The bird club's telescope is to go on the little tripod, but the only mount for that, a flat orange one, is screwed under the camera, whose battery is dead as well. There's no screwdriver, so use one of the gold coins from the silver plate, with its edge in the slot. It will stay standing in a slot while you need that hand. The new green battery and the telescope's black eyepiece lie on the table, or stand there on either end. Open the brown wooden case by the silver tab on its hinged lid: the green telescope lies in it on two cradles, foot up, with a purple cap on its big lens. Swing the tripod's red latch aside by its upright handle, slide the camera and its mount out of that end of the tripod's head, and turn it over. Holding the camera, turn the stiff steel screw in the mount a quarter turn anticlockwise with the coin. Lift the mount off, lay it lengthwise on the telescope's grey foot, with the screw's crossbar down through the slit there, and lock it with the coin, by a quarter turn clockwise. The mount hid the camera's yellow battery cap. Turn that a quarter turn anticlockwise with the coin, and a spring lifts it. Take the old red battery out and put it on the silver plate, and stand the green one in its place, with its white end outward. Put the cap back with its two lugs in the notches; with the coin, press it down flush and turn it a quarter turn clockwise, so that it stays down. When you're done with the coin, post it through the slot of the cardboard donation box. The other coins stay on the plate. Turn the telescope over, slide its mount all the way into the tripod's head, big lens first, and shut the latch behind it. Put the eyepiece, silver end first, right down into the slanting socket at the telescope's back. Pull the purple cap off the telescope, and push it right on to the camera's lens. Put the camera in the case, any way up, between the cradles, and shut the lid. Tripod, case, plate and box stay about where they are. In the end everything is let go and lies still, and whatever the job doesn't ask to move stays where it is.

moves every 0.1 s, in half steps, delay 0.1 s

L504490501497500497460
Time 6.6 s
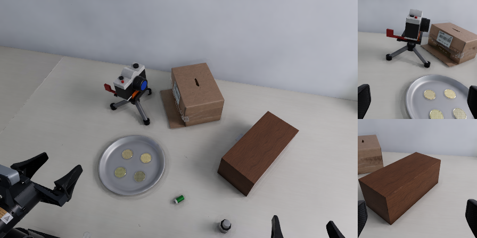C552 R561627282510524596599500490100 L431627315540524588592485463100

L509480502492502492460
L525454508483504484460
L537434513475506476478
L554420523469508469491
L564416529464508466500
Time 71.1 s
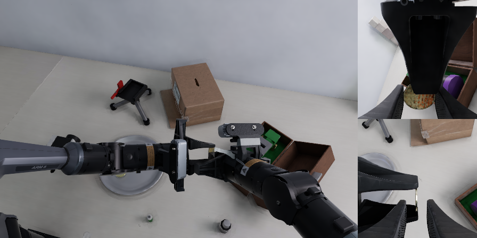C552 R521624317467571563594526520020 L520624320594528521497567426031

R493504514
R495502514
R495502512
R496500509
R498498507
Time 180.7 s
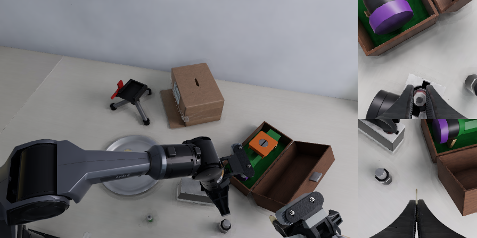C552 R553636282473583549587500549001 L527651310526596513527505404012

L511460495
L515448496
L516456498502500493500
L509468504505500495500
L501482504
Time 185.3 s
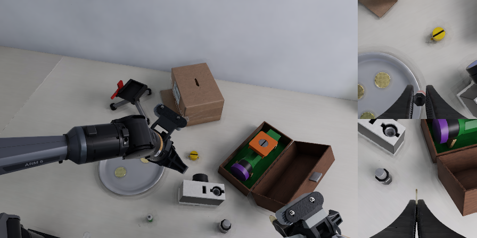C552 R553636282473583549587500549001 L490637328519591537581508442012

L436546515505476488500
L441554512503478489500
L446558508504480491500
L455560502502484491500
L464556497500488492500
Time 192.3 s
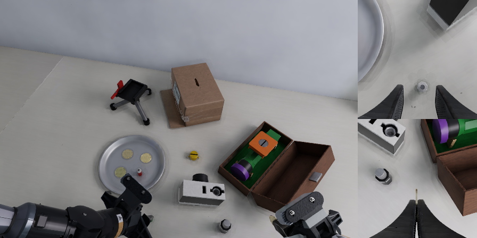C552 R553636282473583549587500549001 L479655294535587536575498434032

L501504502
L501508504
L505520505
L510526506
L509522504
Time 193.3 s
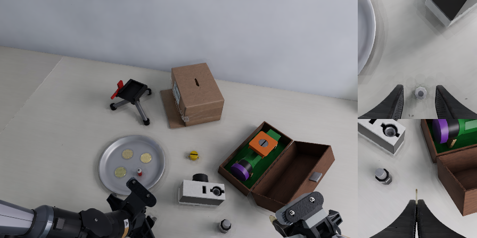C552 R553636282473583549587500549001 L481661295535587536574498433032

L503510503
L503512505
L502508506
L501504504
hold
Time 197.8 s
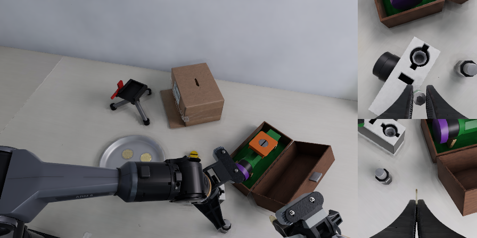C552 R553636282473583549587500549001 L518642303525594524547510412012

L505488505
L505488503
L505488503
L505488503
L505488503
L505488503
L505488503
L505490503
L502492501
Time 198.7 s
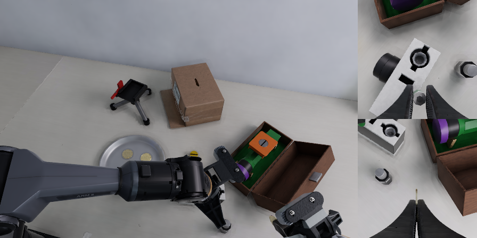C552 R553636282473583549587500549001 L518642303525594524547509412012

L502494499
L502494499
L502494499
L502494499
L500494500
L500494500
L500496500
L500496500
L500496500
L500494500
L500494500
L500496500
L500496500
L505496503
L510496506
L522498511
L529504515
L534510518
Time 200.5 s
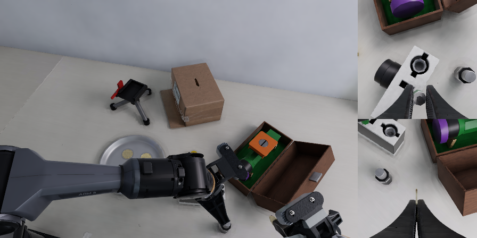C552 R553636282473583549587500549001 L521640305527593524547509412012

L532510518
L525510516
L520512513
L515514508
L512514507
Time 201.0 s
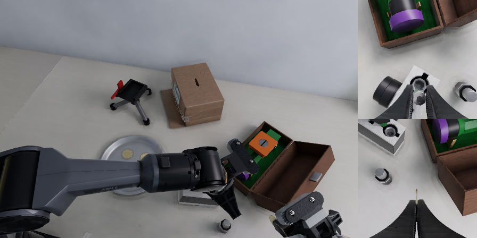C552 R553636282473583549587500549001 L527642308527593524547509412012

L510518506498500501500
L505520505
L505516503
L504514501
L504514501
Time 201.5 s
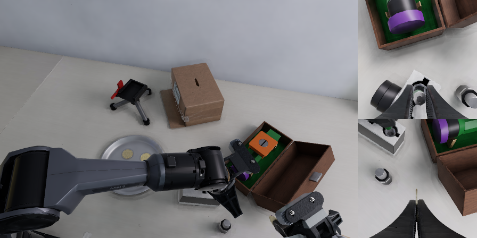C552 R553636282473583549587500549001 L528644309526594523548509412012

L504512501
L502512499
L502512499
L502510499
L502510499
L502510499
L502510499
L502510499
L500508500
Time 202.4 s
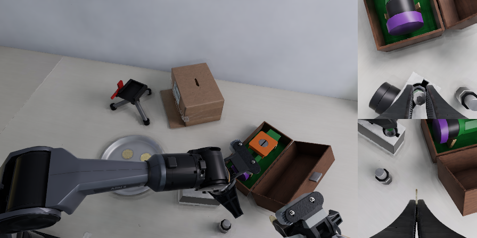C552 R553636282473583549587500549001 L528645309526594523547508412012

L500506500
hold
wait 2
L500506500
L498510501
L498512499
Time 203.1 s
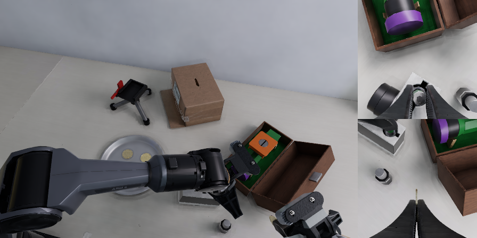C552 R553636282473583549587500549001 L528646309527594523547508412012

L496514501
L498514501
L498514501
L498514501
L498516501
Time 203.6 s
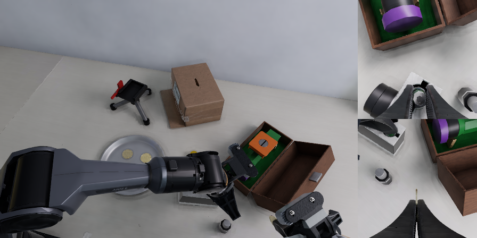C552 R553636282473583549587500549001 L528648308527594523547508412012

L498510501
L498504501
hold
hold
hold
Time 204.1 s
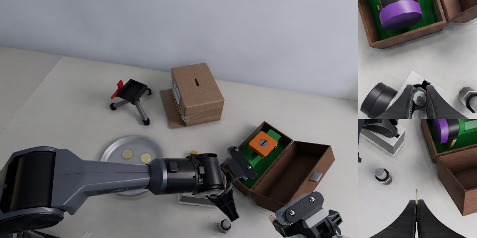C552 R553636282473583549587500549001 L528650308527594522547508412012

hold
hold
hold
hold
hold
L500498500502502499519
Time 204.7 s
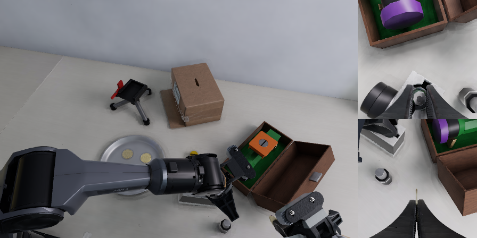C552 R553636282473583549587500549001 L527650308526594523547508412012

L500500500502502499518
L500498500500500500511
L502496499
L502496499
L504496499
L504490499
L506486498
L505474503499502498500
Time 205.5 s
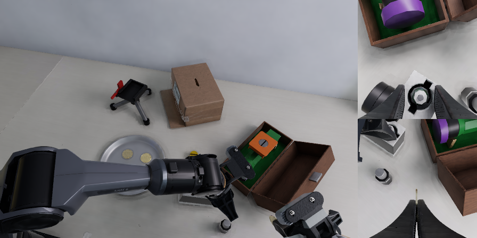C552 R553636282473583549587500549001 L527651309526594523547508412029

L504464507499506498500
L495458526498514494515
L488452547497522490515
L480456565498530484507
L476464575497536482500
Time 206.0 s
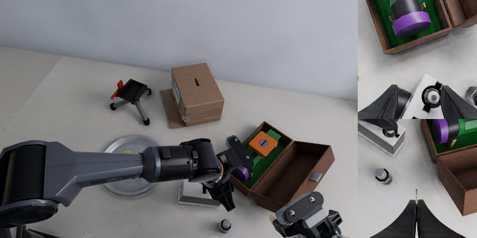C552 R553636282473583549587500549001 L526645314530593521541507409043

L483476554498530486500
L481484553498532484500
L476490556497534482500
L483492544498530486500
L476502548500528485500
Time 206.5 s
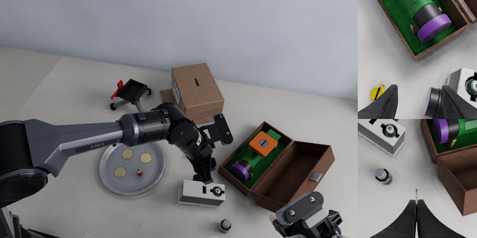C552 R553636282473583549587500549001 L520643327542590510520501402044

L472514549500528484500
L473518540498528486500
L473524545498526486500
L475532538497522488500
L475536531497522488500
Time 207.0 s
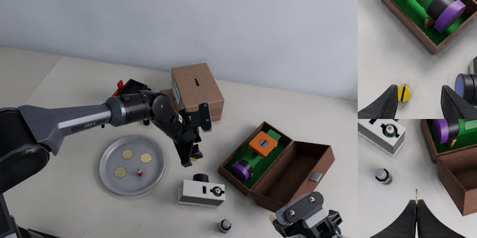C552 R553636282473583549587500549001 L514647338552586501501500400044

L484526517496516493500
L490524509496514493500
L495524503495512495500
L497526503495512495500
L494524502495508495500
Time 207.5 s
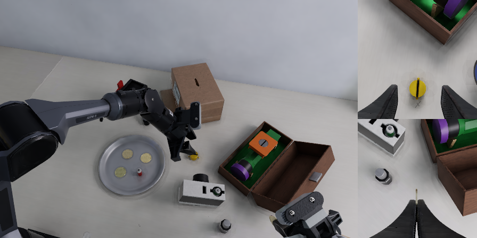C552 R553636282473583549587500549001 L511652343555584497493501400044

L496518501495508495500
L498512499495506497500
L499514498495506497500
L499514498495506497500
L501514498495506495500
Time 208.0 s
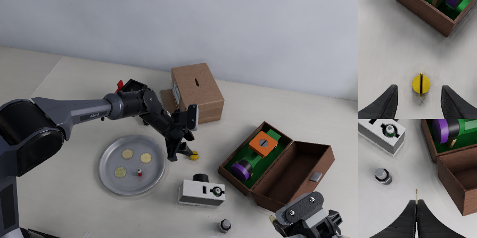C552 R553636282473583549587500549001 L510656344555583494489500401044

L501510496495504497500
L502504493
L502500493
L502500493
L502500493
L502500493
L502500493
L502500493
L503500495
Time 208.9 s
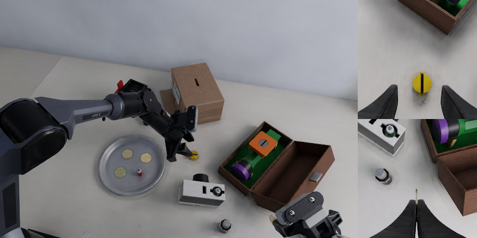C552 R553636282473583549587500549001 L510657344556583493488500401044

hold
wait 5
L504502499
L507508496
L513520494
L515528496
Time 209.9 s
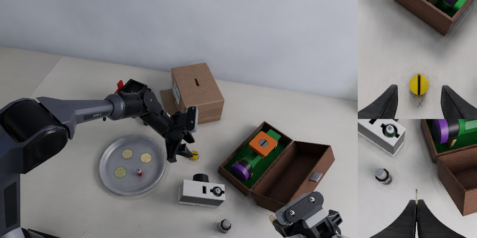C552 R553636282473583549587500549001 L510658343556582491488497401044

L514526496
L512522499
L512518499
L512520499
L512520499
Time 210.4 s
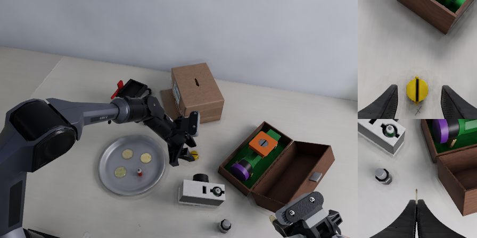C552 R553636282473583549587500549001 L512663342556582490488496401044

L510514499
L508512500
L510512499
L508510500
L506508500
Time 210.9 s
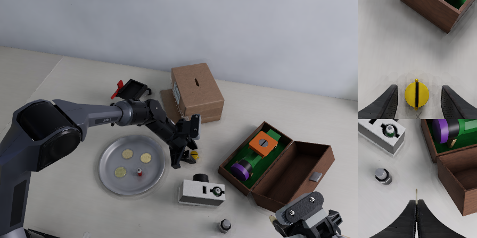C552 R553636282473583549587500549001 L513666342556582490488496401044

L504502501
L504500501
L504502501504500499495
L504500501504500499495
L504500501504500499492
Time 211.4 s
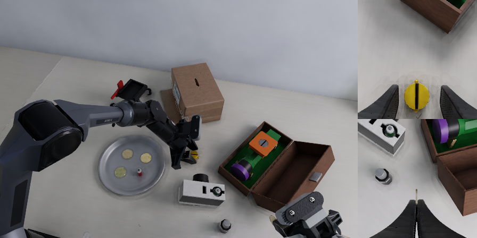C552 R553636282473583549587500549001 L513666342557582490487497401040

L502502501502498499492
L502502501502498501492
L502502499502498501492
L502502499502500501492
L502502499502500501492
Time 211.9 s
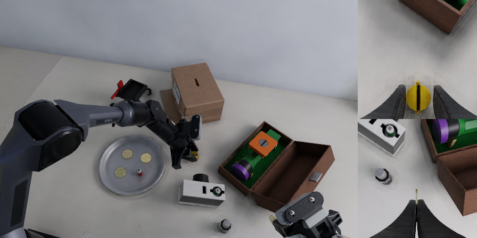C552 R553636282473583549587500549001 L513666342557582490487497401026

L502502499502500501492
L502504501504500501495
L502502501504500501495
L502502501504500501506
hold
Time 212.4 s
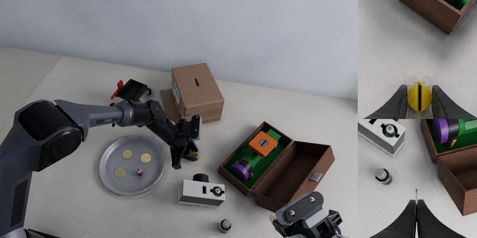C552 R553636282473583549587500549001 L513666342557582490487497401024

hold
hold
hold
hold
hold
hold
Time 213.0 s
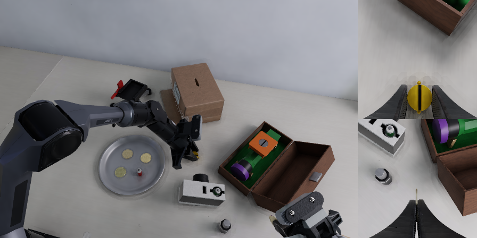C552 R553636282473583549587500549001 L514666342557582491488498401024

hold
L498502499
L498502499
L498502499
L496504499
L496502499
L498502499
L496502499
L496502499
L498502499
L496502499
L496502499
L498502499
L496502499
L496502499
L496504499
L496502499
L496494499
L496484499
L497458495
L498434494499498502500
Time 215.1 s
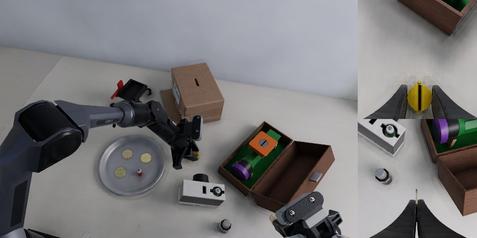C552 R553636282473583549587500549001 L514665342556582492487499401024

L506406482497496505500
L510388468498496507500
L517388446496494509500
L520394428497494513500
L522422420497494513500
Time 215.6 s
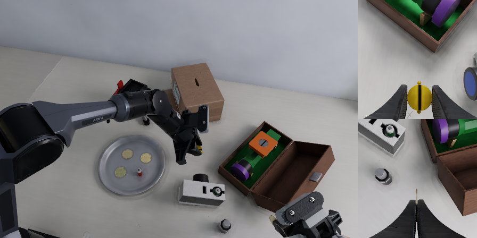C552 R553636282473583549587500549001 L516649337552585494490499401024

L520442420497494511500
L517460431498494509500
L514472444498494507500
L511478456499494504500
L509482463
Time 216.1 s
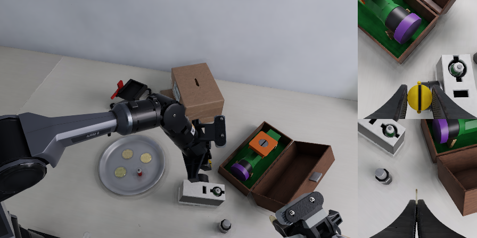C552 R553636282473583549587500549001 L520641322545589494492497400024

L507484471499496502500
L504488476
L502490483
L502488485
L502488485501496502500
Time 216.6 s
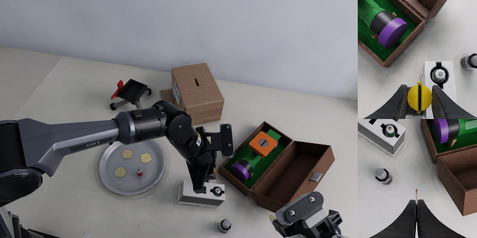C552 R553636282473583549587500549001 L522640316544590494493497400024

L502490485
L502490485
L500488492
L499488498
L499488502
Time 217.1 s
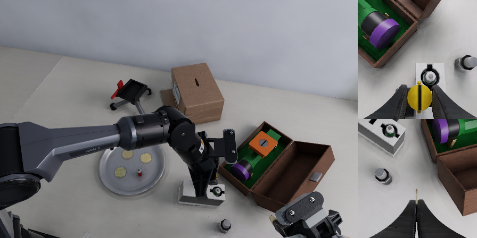C552 R553636282473583549587500549001 L523640313542590495494497400024

L499490502
L499490502
L499488502
L499488502
L499488502
L499488502
L499488502
L499490502
L499492502
L499496502
L499496502
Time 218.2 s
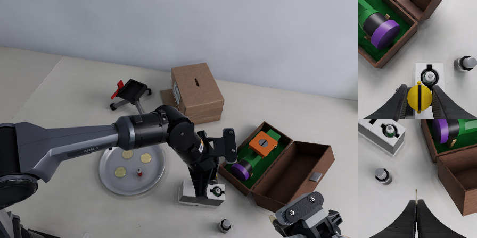C552 R553636282473583549587500549001 L523639313543590495495497400024

L499496502
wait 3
L504500499
L507502496
L516508491499500504500
L523510486
L521512486
L517518485500500506500
L515518488500500506500
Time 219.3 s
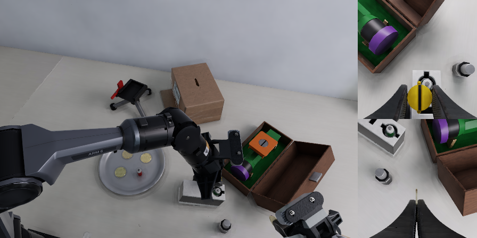C552 R553636282473583549587500549001 L526639311543590496496498400024

L515518488
L510516491
L508518492
L509520494
L511520493
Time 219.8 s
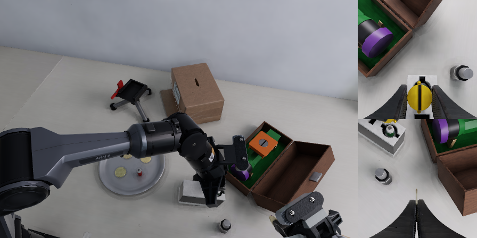C552 R553636282473583549587500549001 L527641309541591496496498400024

L509518495
L510516497
L508512500
L506512500
L504510501
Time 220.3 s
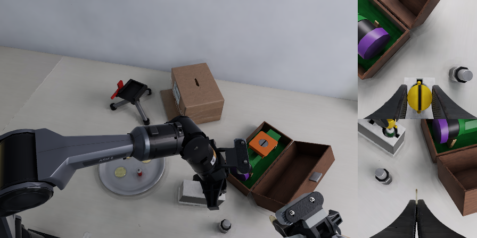C552 R553636282473583549587500549001 L528643309540591496496497400024

L504510501
L504510499
L504510499
L504510499
L504510499
L504510499
L504510499
L504508501
L502506501
L502506501
L502506501
L502506501
L502506501
L502506501
L502506501
L502504499
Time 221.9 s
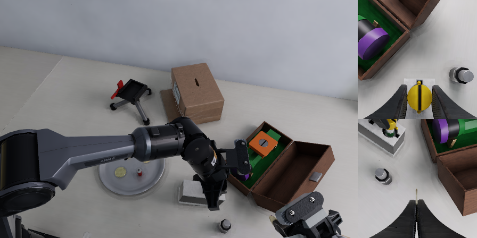C552 R553636282473583549587500549001 L528644308540591496496497400024

hold
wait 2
L502502499
L502504499
L502510499
L499514498
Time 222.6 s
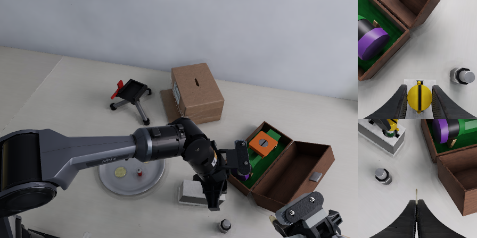C552 R553636282473583549587500549001 L529644309540591496496498400024

L497518497
L495520497
L497518497
L496516499499500502500
L496516501
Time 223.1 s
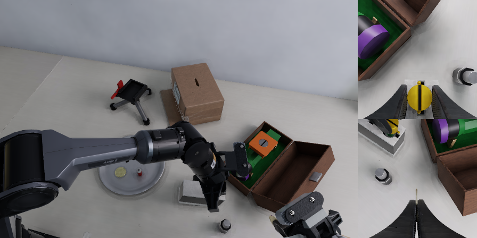C552 R553636282473583549587500549001 L528647309540591497497498400024

L494518502
L494520502
L494520500
L496516499
L496514499
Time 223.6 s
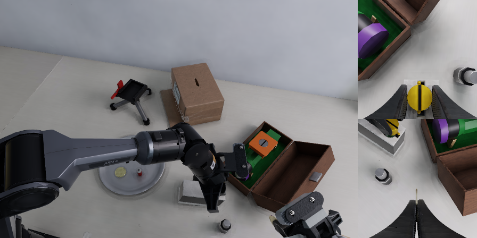C552 R553636282473583549587500549001 L528648309540591497496498400024

L496512499
L496512499
L496512499
L496512499
L496512499
L496510499
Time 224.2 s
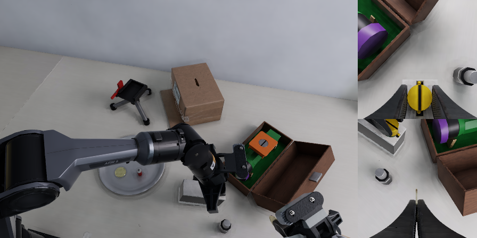C552 R553636282473583549587500549001 L528649309540592496496498400024

hold
hold
hold
L501498502500498500520
L501498502500498500520
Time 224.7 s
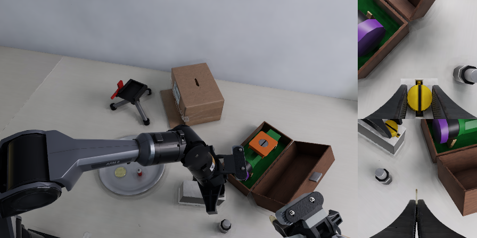C552 R553636282473583549587500549001 L528650308539592496496497400028

L501496502499498498512
L501494502
L501492502
L502490501
L502490501
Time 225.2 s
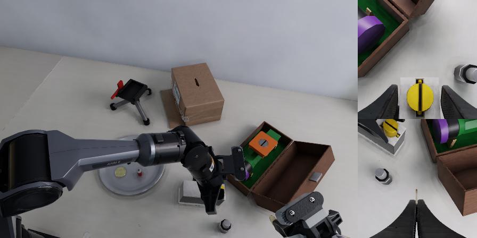C552 R553636282473583549587500549001 L528651309539592496497497400043

L502490501
L502490501
L500482500
L498474501
L492458500
L485440500501500498500
R497498503498494499500 L470436498511500495521
R493496506498488499500 L460440496518500491521
R486492516495476495500 L444456500529498486511
R483490523494466491500 L439468506536496480500
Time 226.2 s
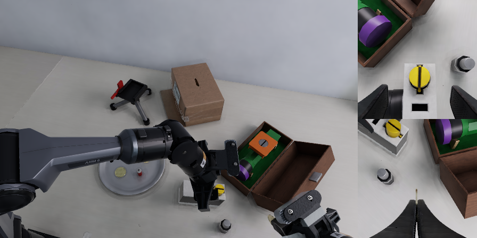C552 R552636283471583547586501552001 L522643309542591501497502400063

R477490531494456487500 L439470518540494473500
R474490534494454485500 L442466530541494468500
R468494535493452483500 L451460542538494463500
R464496536493452483500 L459456546535494462500
R464498536493452483500 L467450548530494457500
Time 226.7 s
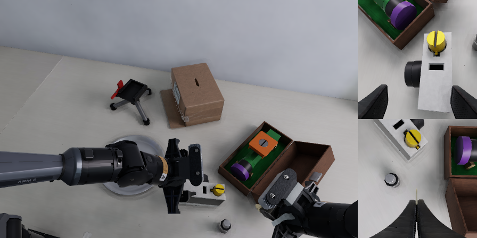C552 R547635289465588533567499574001 L508640312555580524503527404064

R467502538493452483500 L473446547524496452500
R469502537496452485500 L482448540518496458500
R481504522497466488500 L489458522507504465500
R492502508498480494500 L497470503498508478500
R489502513496476493500 L493474496493512473500
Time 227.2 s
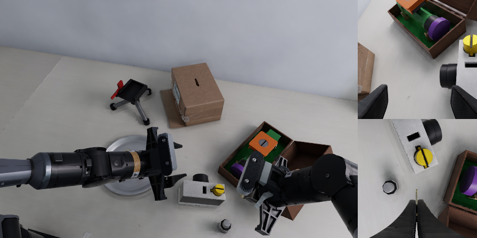C552 R541636296466592519542497591001 L502634321572559536515538408064

R480506524495464489500 L486484485484518471500
R471510532494454485500 L481492476479522468500
R469514531494452485500 L481508460469524475500
R468516529494454485500 L482522449462526483500
R477514521495462489500 L486544448460526490500
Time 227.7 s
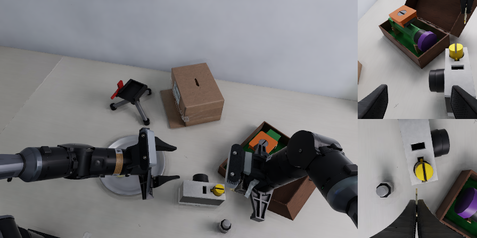C552 R536638302469595507520499598001 L498634318584550520509523403064

R483510515495472491500 L490560449459524494500
R493504506498482494500 L494546462472516497500
R499500502499490496500 L501540473483510498500
L506538482489508499500
L507540488493506498500
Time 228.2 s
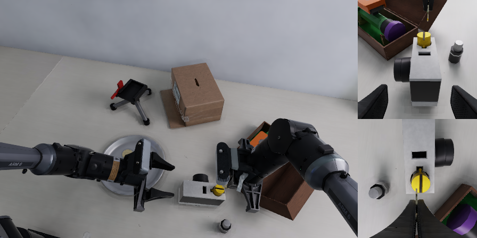C552 R534640305472596501506501600001 L496644311587549499498502400064

L508534490495504497500
L508526492495504497500
L507516494
L507514496
L508512498
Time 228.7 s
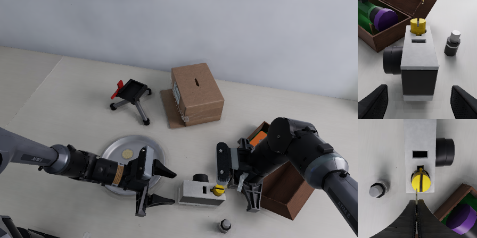C552 R534640305472596501504501600001 L497651309587549495496498400064

L508514498
L508514498502500499500
L508514498
L505508497
L505502495
